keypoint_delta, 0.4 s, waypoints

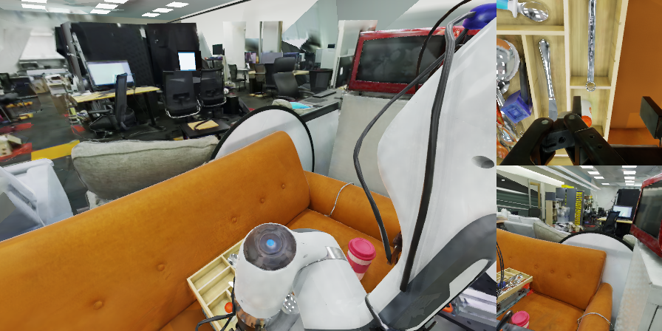R -14 563 214, -11 99 10, -75 -2 -66, 60. Camera 907, -2 50 87, 100 3 0

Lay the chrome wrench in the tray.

R509490499501499500508503507
